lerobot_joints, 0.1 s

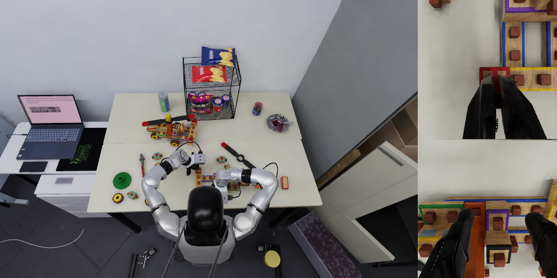R joints -100 -55 94 -23 -2 -16 67, 213 -63 101, 0 3 -100, -5 100 3, 45. L joints -91 47 -88 19 -50 26 -52, 336 42 83, 2 -50 -86, -100 -4 -1, 6. Camera -157 8 1169, 53 -2 -85, -1 -100 2
{"right_j1.pos": -100.3, "right_j2.pos": -55.4, "right_j3.pos": 94.0, "right_j4.pos": -23.4, "right_j5.pos": -1.8, "right_j6.pos": -15.9, "right_j7.pos": 67.2, "right_grip.pos": 54, "left_j1.pos": -90.5, "left_j2.pos": 46.8, "left_j3.pos": -88.2, "left_j4.pos": 18.7, "left_j5.pos": -50.2, "left_j6.pos": 26.4, "left_j7.pos": -52.4, "left_grip.pos": 7}

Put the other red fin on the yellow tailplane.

{"right_j1.pos": -100.3, "right_j2.pos": -55.4, "right_j3.pos": 94.0, "right_j4.pos": -23.4, "right_j5.pos": -1.8, "right_j6.pos": -15.9, "right_j7.pos": 67.2, "right_grip.pos": 55, "left_j1.pos": -90.2, "left_j2.pos": 46.9, "left_j3.pos": -88.3, "left_j4.pos": 18.4, "left_j5.pos": -50.2, "left_j6.pos": 26.4, "left_j7.pos": -52.0, "left_grip.pos": 0}
